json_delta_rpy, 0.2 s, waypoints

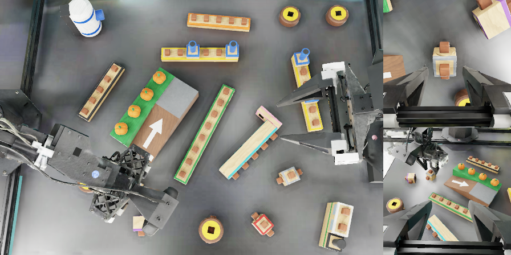R -17 -152 251, -5 94 -34, 100 6 0, 50. L -115 145 47, 0 2 -100, -87 49 1, 45. Camera -167 -22 774, 25 5 -97, 3 -100 -4

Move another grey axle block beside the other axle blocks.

{"right": {"position": {"x": -24.8, "y": 2.2, "z": -67.7}, "rotation": {"roll": -23.2, "pitch": -3.5, "yaw": 5.8}, "grip": 0.80}, "left": {"position": {"x": 8.6, "y": 22.3, "z": 53.9}, "rotation": {"roll": -4.2, "pitch": 1.6, "yaw": 3.1}, "grip": 0.82}}
